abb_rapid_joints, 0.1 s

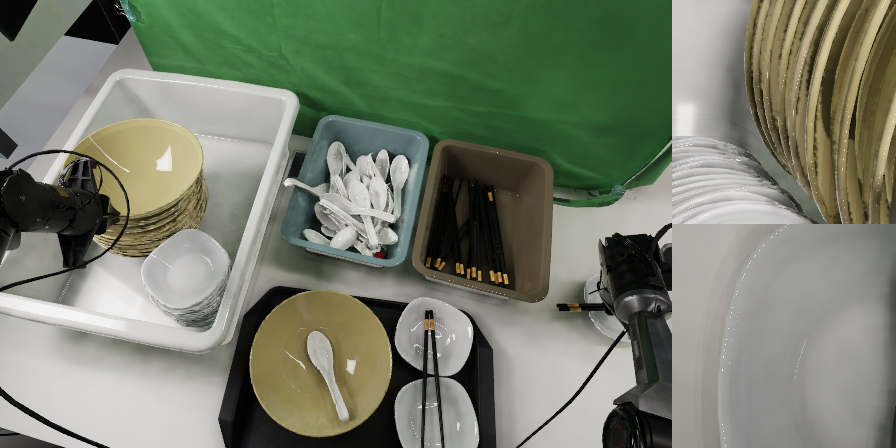R joints -3 134 -110 -28 65 88, 492 -417 45, 10 -42 -90, -96 -26 2, 11. L joints 18 86 -79 -1 61 -86, 361 406 223, 42 13 -90, 89 13 43, 3. Camera 143 -7 774, 46 13 -88, 25 -97 -1
T_ROB_R: MoveAbsJ [-3.4,133.8,-110.2,-27.9,65.1,88.5], vmax, fine, tool0;
T_ROB_R: g_MoveTo 10.7;
T_ROB_L: MoveAbsJ [18.0,86.1,-79.0,-1.2,61.3,-86.5], vmax, fine, tool0;
T_ROB_L: g_MoveTo 3.1;

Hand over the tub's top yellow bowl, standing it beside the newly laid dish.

T_ROB_R: g_MoveTo 6.4;
T_ROB_L: MoveAbsJ [18.1,86.2,-82.9,-1.3,64.6,-86.5], vmax, fine, tool0;
T_ROB_L: g_MoveTo 0.0;
